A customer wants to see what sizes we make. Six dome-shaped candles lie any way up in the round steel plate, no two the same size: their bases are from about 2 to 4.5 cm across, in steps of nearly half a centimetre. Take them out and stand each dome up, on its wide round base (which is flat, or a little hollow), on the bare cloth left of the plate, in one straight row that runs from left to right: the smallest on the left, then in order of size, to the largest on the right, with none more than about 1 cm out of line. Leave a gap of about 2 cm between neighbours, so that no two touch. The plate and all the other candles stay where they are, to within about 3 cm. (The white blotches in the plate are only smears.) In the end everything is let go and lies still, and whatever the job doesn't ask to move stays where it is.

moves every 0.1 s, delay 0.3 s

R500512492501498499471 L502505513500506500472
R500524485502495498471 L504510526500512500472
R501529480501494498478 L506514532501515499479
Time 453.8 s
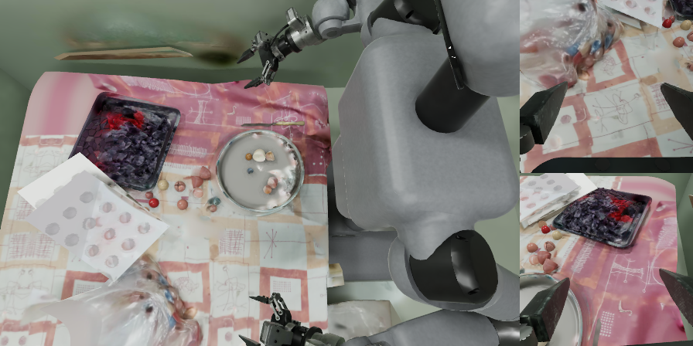C573 R483701386421558480474498597089e634639401 L489704218422559521526500597088e635662226

R500529480501494498493 L507515532501515499493e497487473
R500530479501494498500 L507515530500514500500e495489473
R500530480502493498500 L507515531500514499500
R501530480502493497500 L507515532501515499500
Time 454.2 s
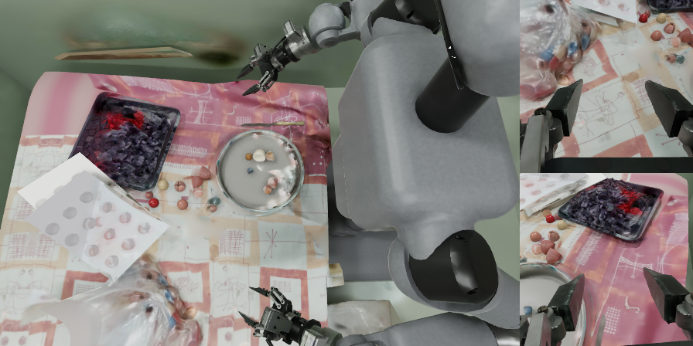C573 R484710380423560477468496595061e631641404 L490707228426558534542500591061e634660220

R500529480502493497500 L505513532501515500500
R501529479503491497500 L506514531500515500500
R503529479503489497500 L506513532500515500500
R505525479504486496500 L505513531501515500500
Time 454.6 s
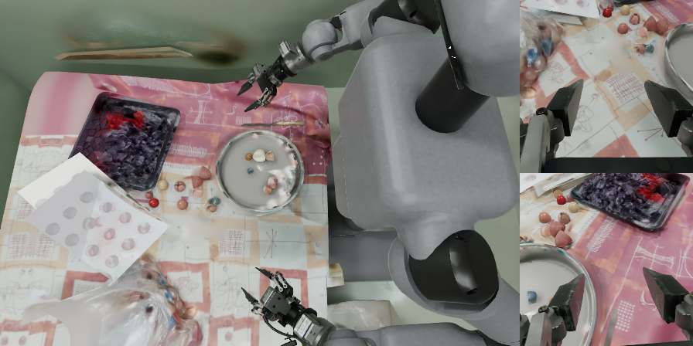C573 R484721372427563472460494591061e625644410 L493712241435558549560500580061e631658210

R507521480505484494500 L505513531501515500500
R508513484506483494500 L505513531500514500500
R508508488507483495500 L506513532500514500500
R509503491507483495500 L506512532501515500500
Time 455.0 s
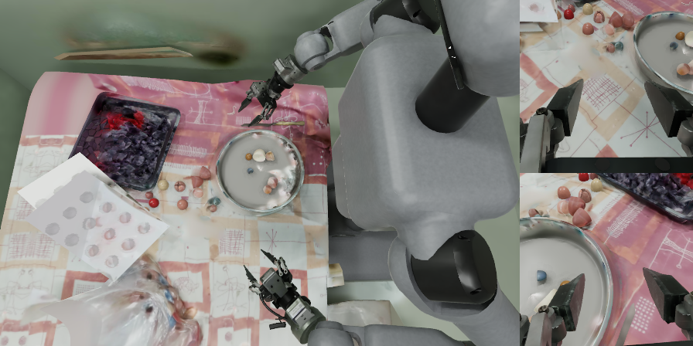C573 R486732363437568464444493583061e616646417 L495717254447558562576500565061e624659202

R510499493506482495500 L505513532501515500500
R509495496506482495500 L504513531500515500500
R508492498507483495500 L505513532500515500500
R508490498507483495500e461473523 L505512531500515500500
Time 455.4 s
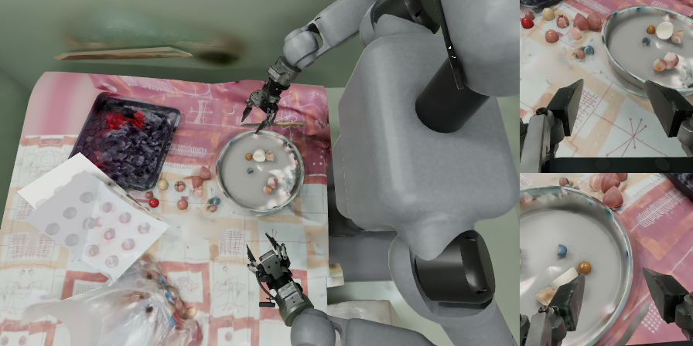C573 R491735358453576456425492566061e603642427 L497722267461558572588500548061e614664195

R508490497506482495500e459471521 L505512531500515500500
R505495499504489497500 L502507518500509500500
R504496500504491498500 L502507516501507500500
R506495499504490497500 L503509519500509500500
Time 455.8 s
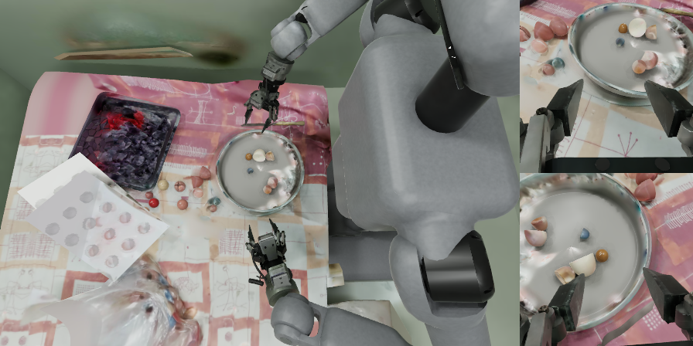C573 R495733356471583453411494545061e590633436 L500727280478558579596500528061e601670191

R504493499504489498500 L503508520500509500500
R501496500502494499500 L501503511500505500500
R501497500502495499500e483487504 L501503509501504500500
R503497499502494498500e480485504 L501504510500505500500
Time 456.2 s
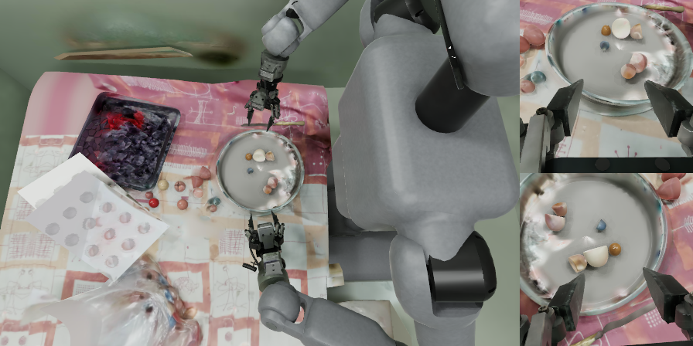C573 R498731355482587454405496531061e580627439 L501731288488558581599500515061e593675192

R503497500502494498500 L501505510500504500500
R502498500502495499500 L501503508500503500500
R500498500502496500500 L502503507500503500500
R501498500501497499500 L501502506500503500500
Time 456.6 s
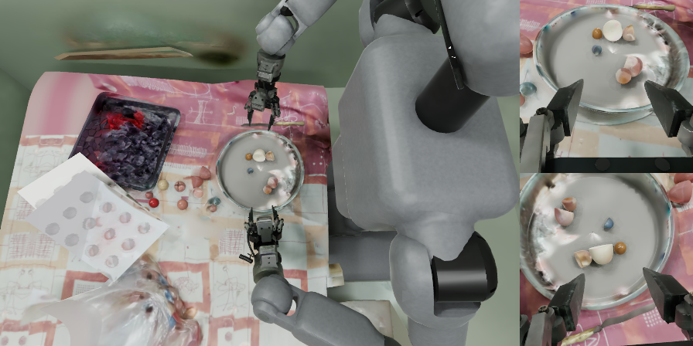C573 R500730355487588455403498523061e573622441 L501732292493558582600500508061e588678193

R502498499501497499500 L501503506501503500500
R501498499501497499500 L500503506501503500500
R502498500501497499500 L501503505
R501499500 L500501503
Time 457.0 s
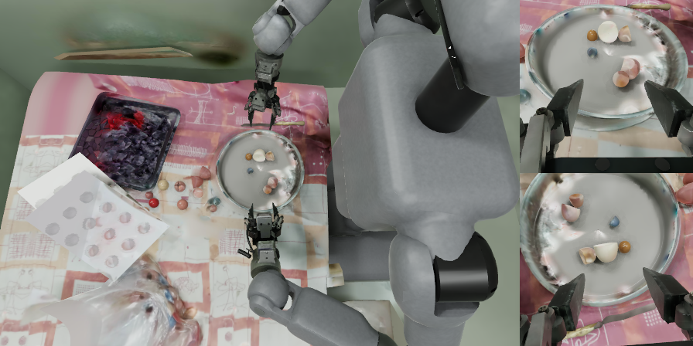C573 R500729355491589456402499518061e570620442 L502733295497557582600500504061e585679194

Re496496500
hold
hold
hold
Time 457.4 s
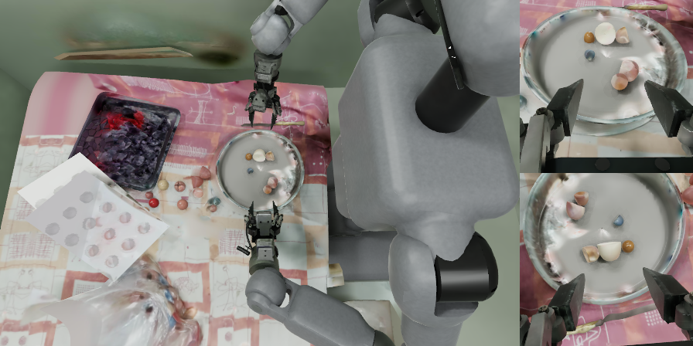C573 R501729354493590457401500515061e567618442 L502734296499557582600500502061e584680194

hold
hold
R502506488506502500481 L498498496504495500500
R504511474512504500481 L496497493509489500500
R516515469513499497486 L496498488511486499500
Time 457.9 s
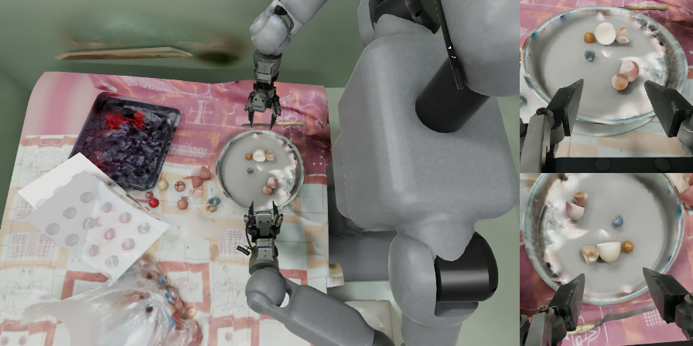C573 R501728354493590457401499515061e563616441 L502734296499557582600500502061e585680195

R517516466510497497495 L496498486511486499500
R513515465507498498500 L493497480510485499500
R512514463505498499500e430507459 L492495476510485499500
R511514464505499499500e434509454 L490494472510486500500
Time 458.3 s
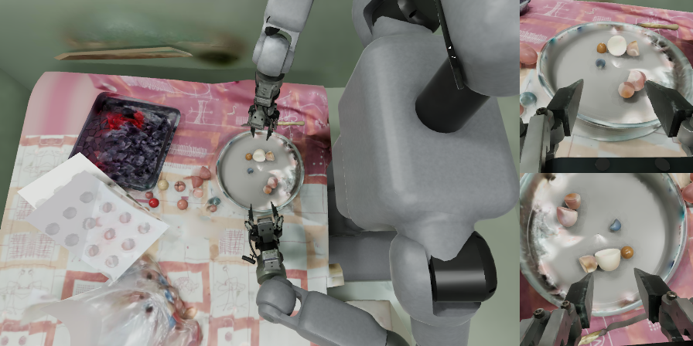C573 R500732345490595470402497522043e532602435 L500732294486546588599499516061e594678196

R510514465505498499500 L489493470511486500500
R508513464505499499500 L488494469510486499500
R506513465505500500500e453518446 L488494469510486499500
R506512465505500500500e456513440 L489494472510486500500
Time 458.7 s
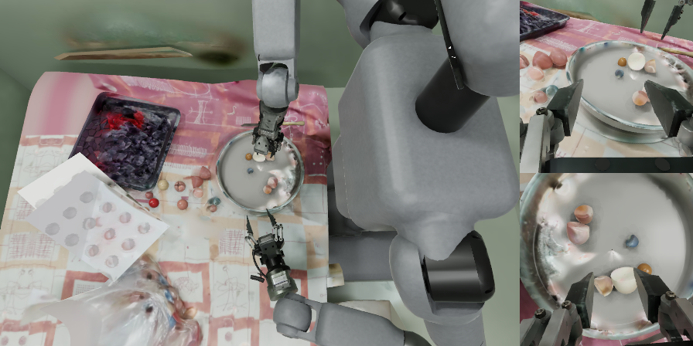C573 R504738332491597479403496522042e505605419 L497728285468531590594495535061e604675200

R505511471505499500500 L493497477508488499500
R503509476504499500500 L495498484506491499500
R502510484505501500500e479501455 L495498488506492500500
R500511488505501500500e480494452 L497498491505493500500
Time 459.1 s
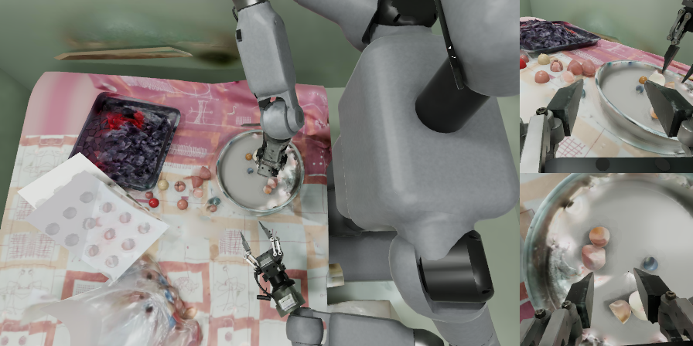C573 R506743320491599487403495524042e488612399 L492725274451518586585488551061e611674204

R497511493505499501500 L498500492504494499500
R496509496504500501500 L498499493504495500500
R499507496503501500500e492493469 L498499495503496500500
R500506495503501500500e492490468 L499500496502497500500
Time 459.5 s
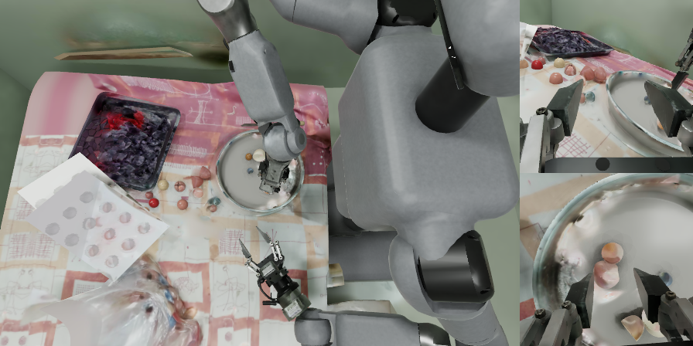C573 R508747313492599493403494525042e481615382 L491724270443511581580483558061e614674208

R496503499503499501500 L499499496
R496501500 L498499494503495500500
R498500502 L497498493506492500500
R498500502 L498499493507491499500
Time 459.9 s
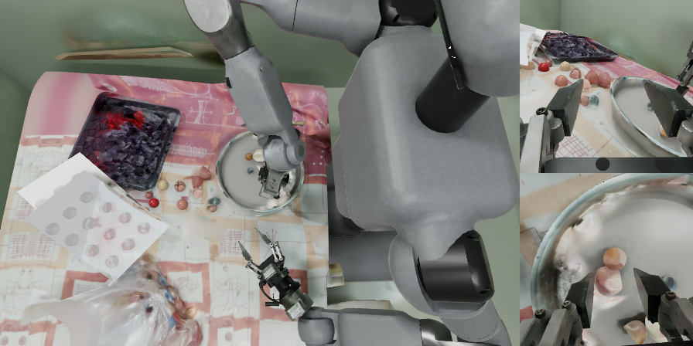C573 R508750311492600498404493526042e478614372 L490724269439508579577481561061e616675211

R499500502e499494494 L499500494505493499500
R499500502e499494494 L500500496502497500500
R498500502 L499500497
L499500498
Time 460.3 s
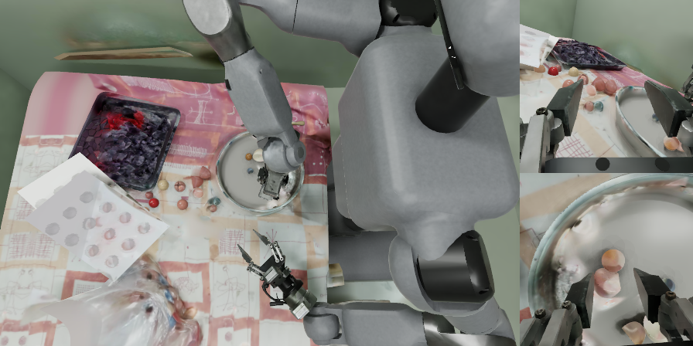C573 R508750311492600498404493525042e478613370 L489723267432502573571476567061e618675215

L499499498
L500499498
L500499498
L499499498
L499499498
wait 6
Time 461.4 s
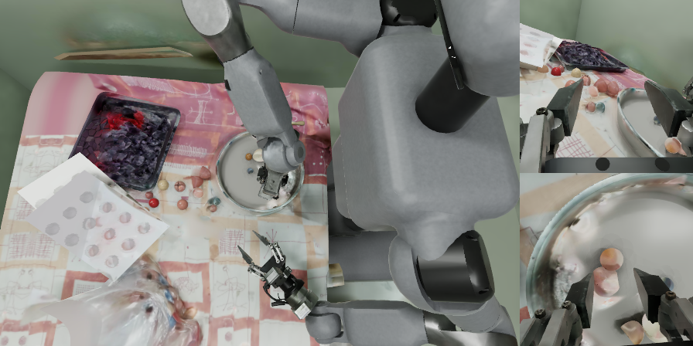C573 R507750312492600498404492525042e477612369 L489723266431501572569475568061e619675216

hold
R499509499498501499500
R498516498498503498500
R499519502499504498500
R501511501
R502509502
R501509500
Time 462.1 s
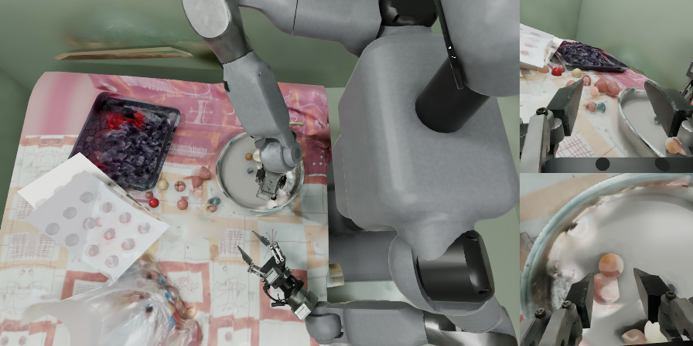C573 R506754311493600496404494527042e477614370 L489723266431501572569475568061e619675216

R501510500
R502509500
R502508500
R502508500
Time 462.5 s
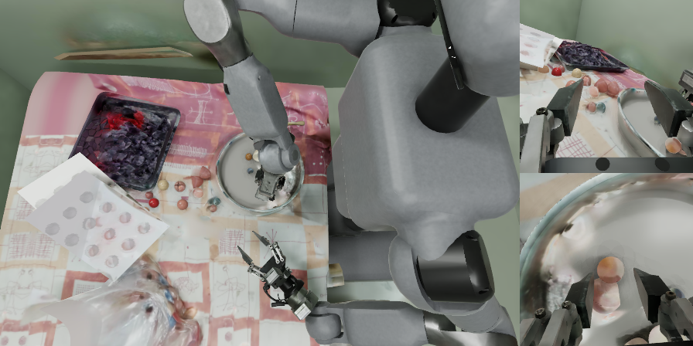C573 R506757311493600496404494528042e478617370 L489723266431501572569475568061e619675216

R501508499
R502506500
R502503500
R502501500
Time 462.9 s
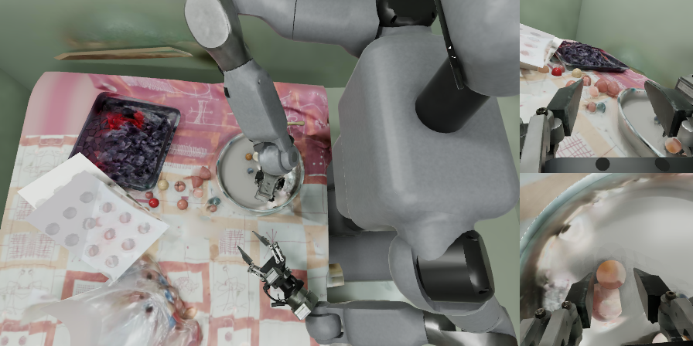C573 R506760311493600496404494528042e478619369 L489723266431501572569475568061e619675216

R502501500
R502501500
hold
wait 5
R500500500499500499460 L502502506
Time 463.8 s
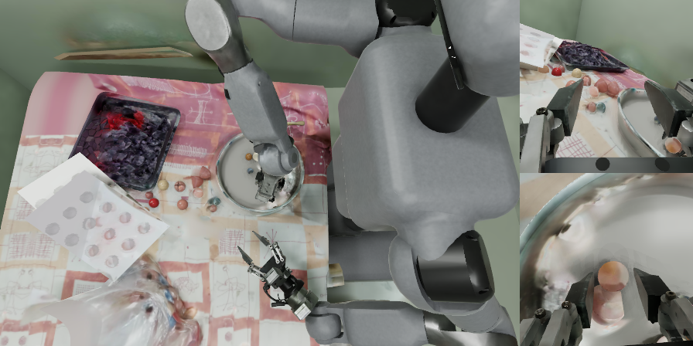C573 R506761311493600496404495528042e478620369 L489723266431501572569475568061e619675216

R500500500499500499460 L503503513
R498500501500501500468 L504504517
R498499501500501501471 L505503518
R498484501498503498471 L504503516501499500500
R500470501495506494471e504470525 L504503514
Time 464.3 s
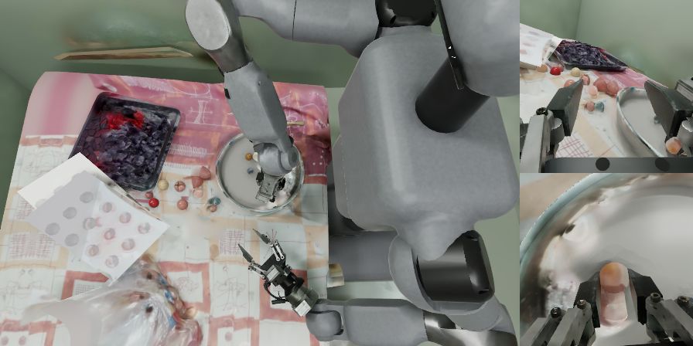C573 R507762310495600495404496528029e478620370 L490724268430501572569476568061e619676217

R496468500494506495490 L503503512
R493476499492508494490 L503503513
R494482499490511491490 L504503515
R489488500490512491490 L505504517
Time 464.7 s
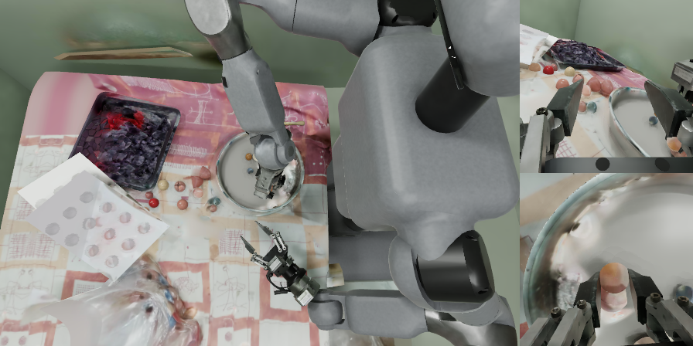C573 R508755311500600492406502533029e479615375 L491725274430501571569476568061e621676221

R487492500490512491490e513489529 L504504517e501499501
R486493500489512491490e513491527 L504504517e501499499
R485493503490512491490 L506504517
R483492503490512490490 L505504517
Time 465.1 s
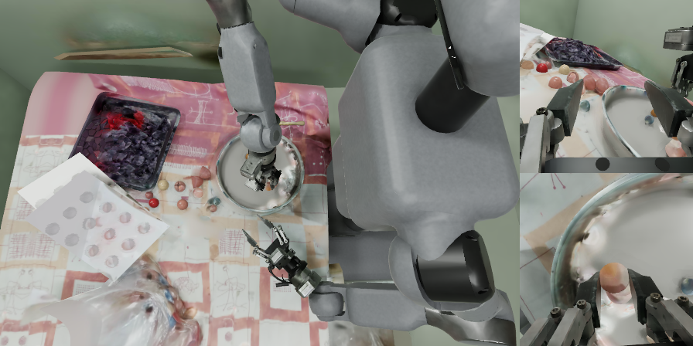C573 R507749309511597477413521544029e483609389 L492726279430501571569476568061e621677224

R482491501490512490490 L504504517
R481491501491513491490 L504504517501499499500
R482491501490513490490 L504504517e500500500
R483490500489512490490 L505504518e499500497
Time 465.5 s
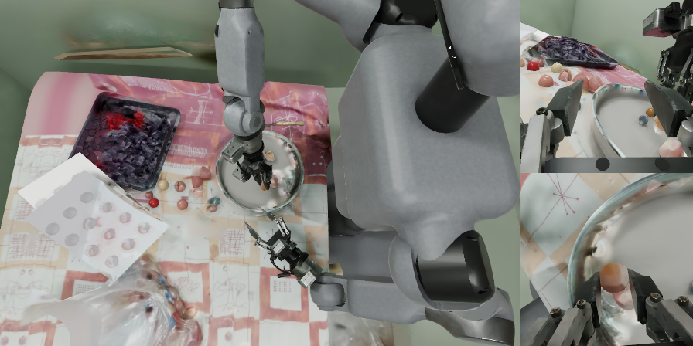C573 R503745309521589459425541552029e489608399 L494728285430501571569476568061e622677225

R481491501490512490490 L505505518
R483491500490512490490 L502503517
R484492500490512490490 L501503517
R486493500490512490490 L499502516501499501500
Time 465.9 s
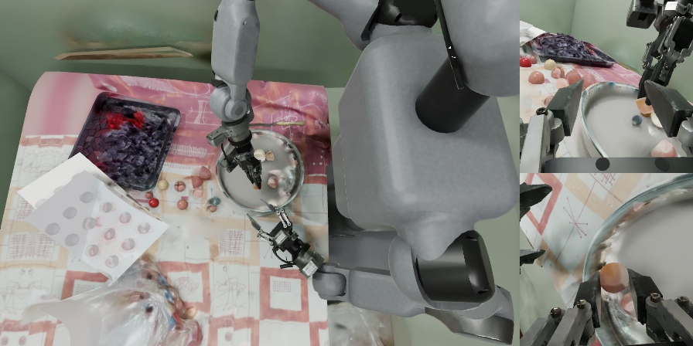C573 R497741308526578443442560555029e494610407 L495730291429501571568475569061e622677226

R487493500490512490490 L498502516e494504497
R489494501490512489490e503510503 L494502515e491505493
R491496501490512489490e501510500 L493501515
R493500503491511490490 L490500515
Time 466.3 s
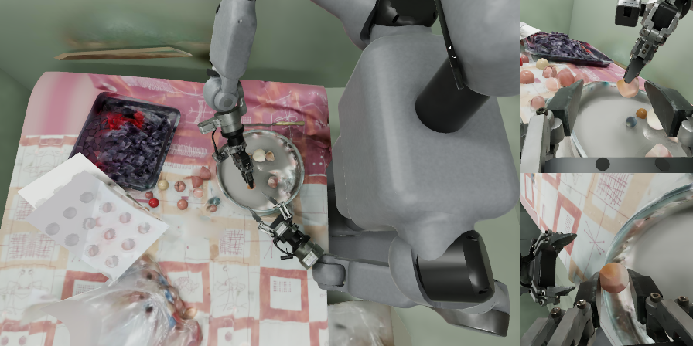C573 R492737307526564428461575553029e497615411 L495731297428500570568475569061e621679229

R496499502490511490490 L490500515
R496499502491511490490 L490500513e489507495
R496500501492509491490e496510494 L491500511e489506490
R496499500493507493490e492505491 L494500509
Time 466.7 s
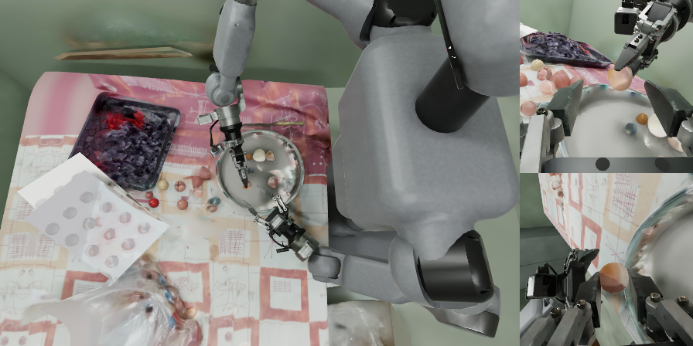C573 R489734307522548415482587545029e498619412 L492731302429500570568475569061e618681228

R500502501498503497490 L497500507
R500502501 L497500505
L497500506e493502493
Re491494490 L496500506e492503491
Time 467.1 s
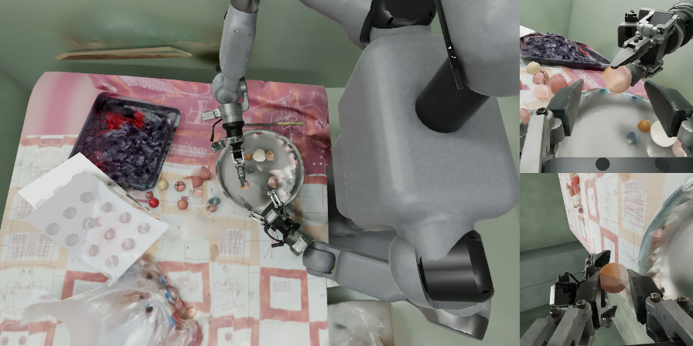C573 R487734307516537408497593537029e498624411 L489731305429500570568475569061e615683227

Re489493488 L497500507
L496500507
L497500505
R499498500 L499500503
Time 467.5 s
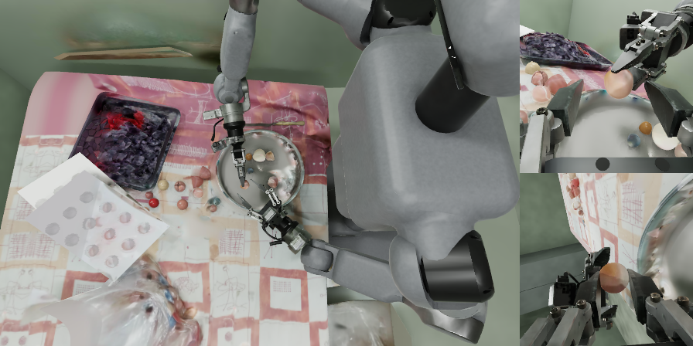C573 R487734307515536408498593536029e496623410 L487731307429500570568475569061e613684225

R498498499 Le497500495
R499499499e497498496 L500500502e497500495
L501500502
hold
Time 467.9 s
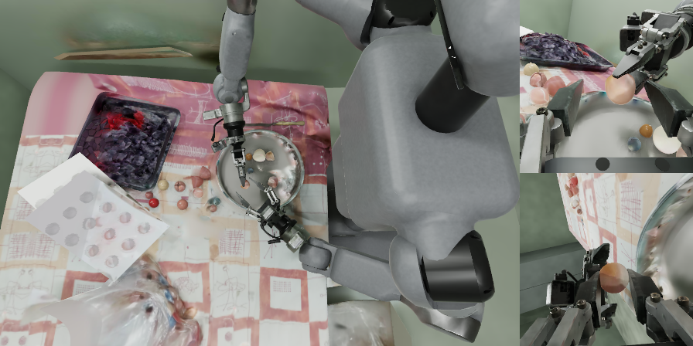C573 R488734307516537408498593537029e495622408 L486731308428500570568475569061e612685225

hold
R499498500
hold
hold
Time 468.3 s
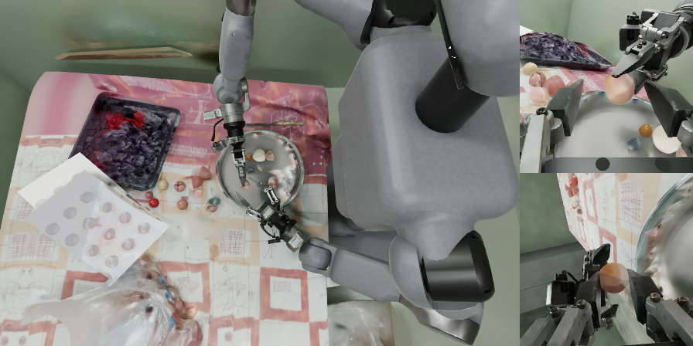C573 R488734307516537408498593537029e494622407 L486732308429500570568475569061e611685224

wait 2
L501501501501500500460
L502502502500500500460
L502502502500500499460
L501500501500500499468
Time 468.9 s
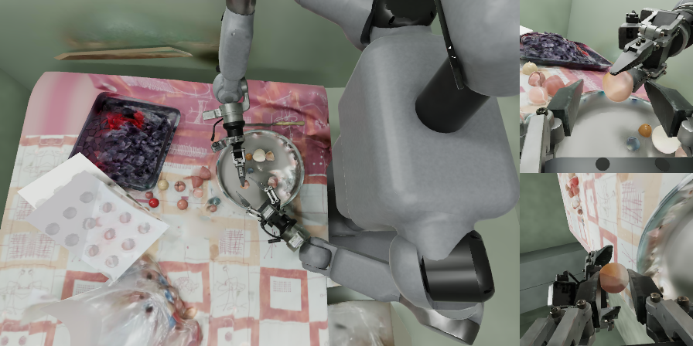C573 R487734307516537408497593537029e494622407 L487732308429500570568475569056e611685224

L500501500500500499472
L500501499500500500472
L500501499500500500472
hold
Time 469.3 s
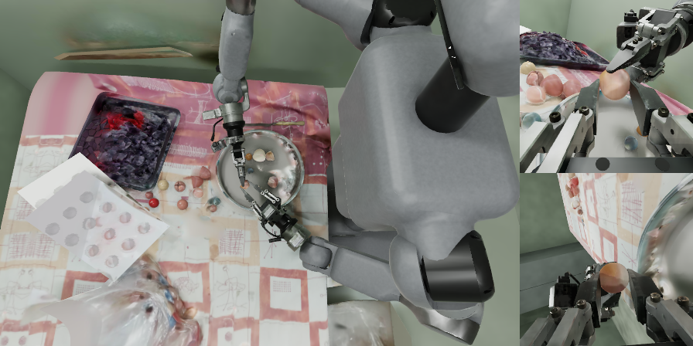C573 R487734307515537408498593537029e494622407 L487732309429500570568475569029e611685224

hold
hold
R500500500500500500524
R500500500500500500524
R500500500500500500521
R500500500500500500508
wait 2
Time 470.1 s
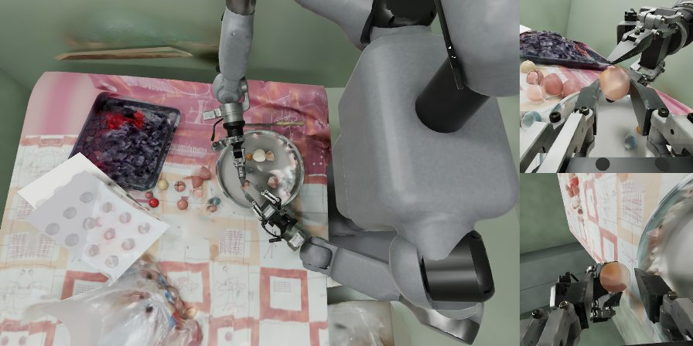C573 R487734307516537408498593537047e494621407 L487732309429500570568474569029e611685224

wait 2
R498495513502498502500
R495490527505496505500
R495492528509495509500 L506500492494501495490
R499496522512494512500 L511502483488502490490
R507499510512493512500 L508499481485503490490
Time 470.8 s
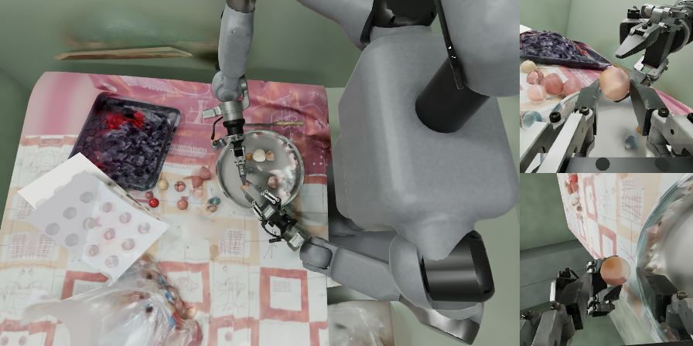C573 R488733310517539409495592538051e495619408 L487732309429500570568474569029e612684224

R510502503512492512500 L502497484486503490490
R516505499512492512500 L497497484486502490490
R519507499513492512500 L496499483486503490490
R524508499513491512500 L495499479486503490490
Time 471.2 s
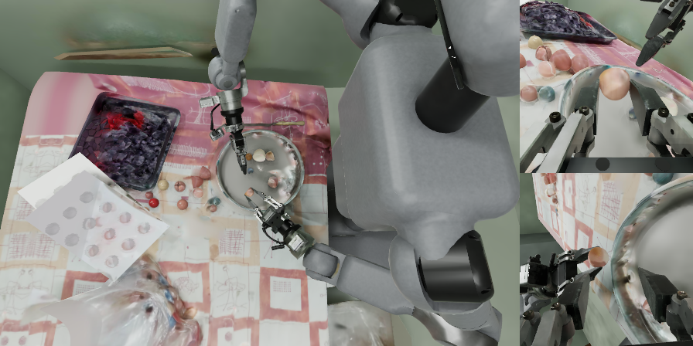C573 R488733318517556419476582552051e498607412 L490735303433523571567476571029e615679216

R525509498512491512500 L492500473485503491490
R528510498512491511500 L491501470486503491490
R529511499512491511500e493496490 L491503468486503491490
R528510498512491511500e490499487 L491503468487503492490
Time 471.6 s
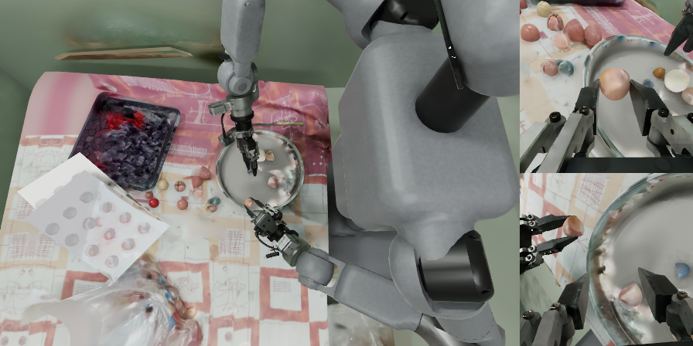C573 R495737319513574434455564562051e497600410 L490737295442549566566480573029e612676208

R527509497512492511500 L491503468488502492490
R526508496512491511500 L491504467488502492490
R525508497512491510500 L490504467488502492490e426456423
R520507496512491511500 L492507466487504492490e410437419
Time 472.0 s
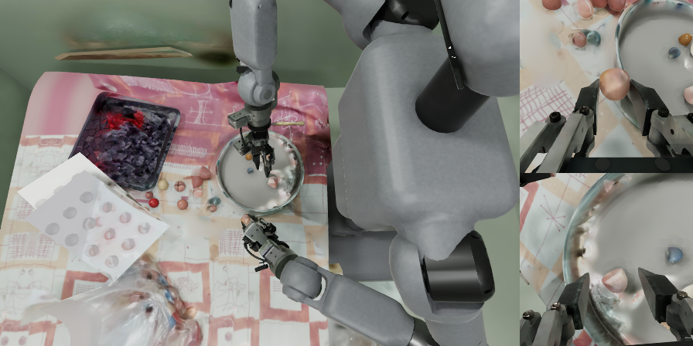C573 R503742320505587450438542567051e494598404 L488740282454569556566485573029e602675198

R518506496512490511500 L495510463486505491490e413435440
R514511494512490510500 L493510462485504491490
R509516493512491510500e481533457 L492509464485503491490
R507511494507494506500e490526478 L492509463485504491490
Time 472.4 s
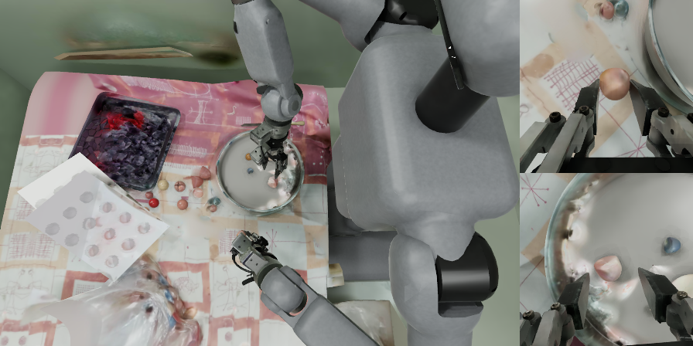C573 R509746321493594468425517564051e486601392 L485742269465582546566487574029e576660176

R507504494 L492510460483504490490
R502501499 L491511458481504488490e413431512
L490511456479504487490e408429525
L489510454477504487490e407429539
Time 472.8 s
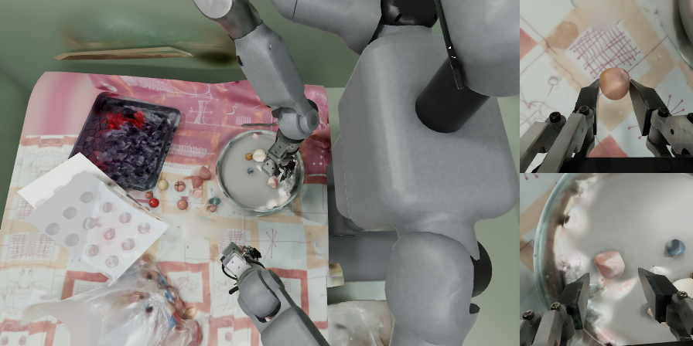C573 R512749319485597479418500558051e480609379 L484746258479592532568490573029e547639168

Re502504506 L487509453476504488490e414435552
Re502505507 L486512462479504490490
L492516474484503491490
L496512483490502494490
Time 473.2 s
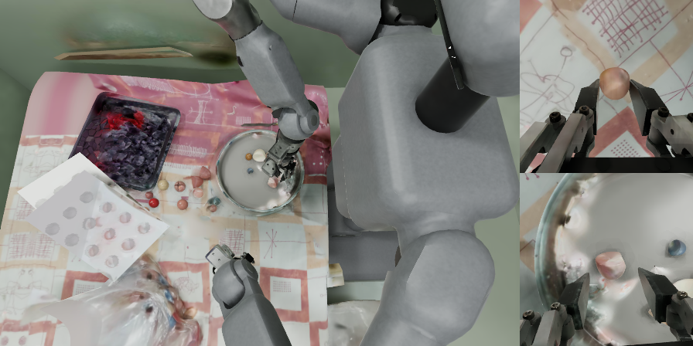C573 R512750319485597479418500557051e480610380 L484750248499599512570492571029e516619177

L496510488494501497490e477490531
L498511493495500498490e481494528
L498511494496501499490
L498509495497501499490
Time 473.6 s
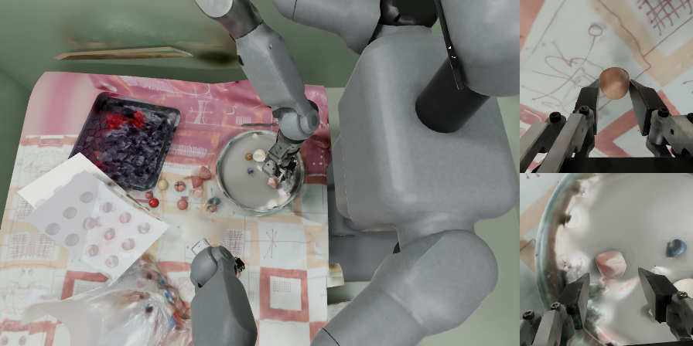C573 R512750319485597479418500557051e480611381 L481755241511599493572497569029e496609195

L500508496e487495523
L500507497498500499490e485492528
L498506493497501499490
L498507494497500499490
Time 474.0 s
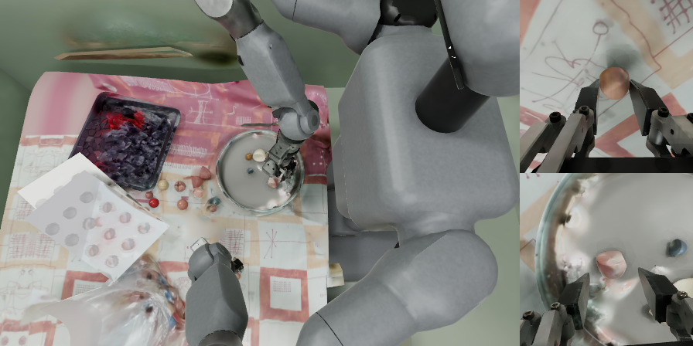C573 R512750319485597479418500557051e480611381 L481758240513599489573498569029e491608203

Re502502505 L500506497e490496524
Re502502505 L500504498e491494521
L497500495
L498500495
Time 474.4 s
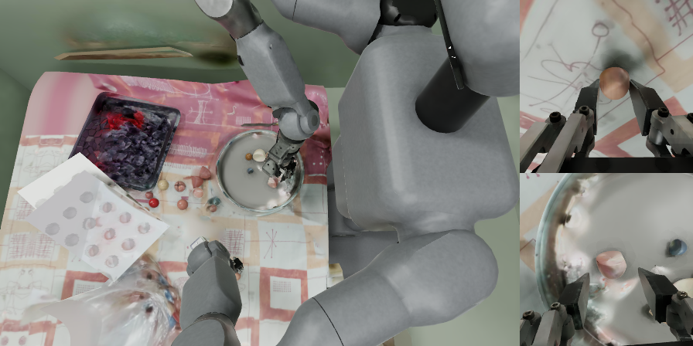C573 R512750319485597479418500557051e480611381 L481761240515598487572498569029e487607211

L499500497
L499501498
L499501498
L499501498
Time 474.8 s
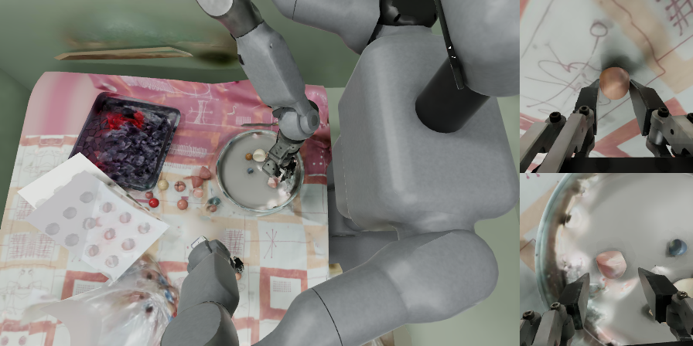C573 R512750319485597479418500557051e481612382 L481761239515598486573499569029e485605215

L499500498
L499500498
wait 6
R500508499 L500500500500500500514
R499515497501501499500 L500500500500500500514
R499517497 L499485501500500500512e497480515
R499514495 L498473501500500500505e499467517
R500512497 L496470500
R501507497 L500482499
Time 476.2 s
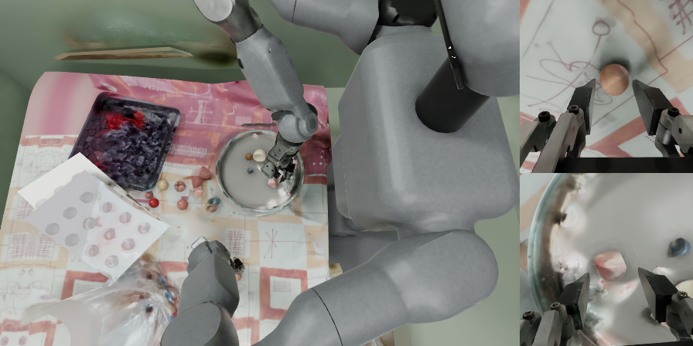C573 R512753319485597480419499558051e480614381 L481761239515598486572499569039e485604216

R501505497 L503486501
R500505497 L503485500e501482512
R500506497 L501485500e501481515
R500505497 L500487499
